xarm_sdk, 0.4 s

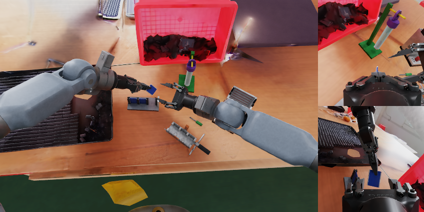R 578 -31 144, 55 74 -39, 82 -41 40, 55. L 603 10 135, 19 -72 -66, -74 -55 39, 3. Camera 155 0 901, 43 -3 -90, -5 -100 1
right.set_servo_cartesian([578.3, -30.6, 144.3, 134.5, -56.3, 104.0])
right.set_gripper_position(457)
left.set_servo_cartesian([602.7, 9.5, 135.0, 149.5, -39.8, -32.6])
left.set_gripper_position(22)

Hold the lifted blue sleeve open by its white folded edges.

right.set_servo_cartesian([578.2, -29.3, 143.7, 134.5, -56.3, 104.0])
right.set_gripper_position(464)
left.set_servo_cartesian([604.6, 14.1, 138.5, 140.3, -39.4, -16.8])
left.set_gripper_position(0)
